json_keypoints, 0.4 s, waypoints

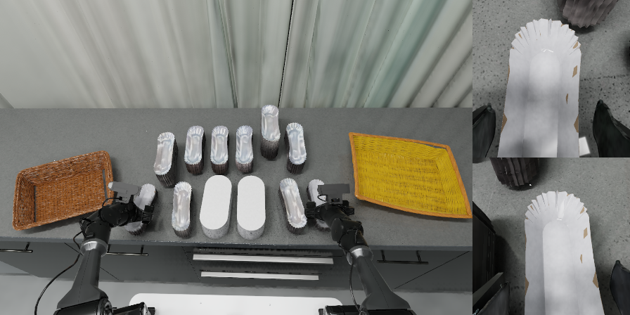R 328 -277 71, 69 5 -72, 5 -100 -2, 74. L 318 310 70, 59 -12 -80, -21 -98 -1, 74. Camera -106 -21 986, 56 2 -83, 0 -100 -2
{"right": {"points": [245.1, -282.6, 157.4, 325.8, -230.3, 71.6, 330.1, -324.0, 69.8]}, "left": {"points": [247.4, 325.2, 165.7, 308.4, 264.4, 69.8, 328.5, 356.2, 70.5]}}

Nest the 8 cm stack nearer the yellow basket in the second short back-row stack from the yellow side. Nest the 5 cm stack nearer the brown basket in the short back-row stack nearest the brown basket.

{"right": {"points": [242.8, -277.6, 180.3, 325.5, -224.7, 96.8, 330.7, -318.4, 95.4]}, "left": {"points": [244.1, 326.6, 175.3, 306.2, 265.8, 80.1, 327.0, 357.2, 81.4]}}
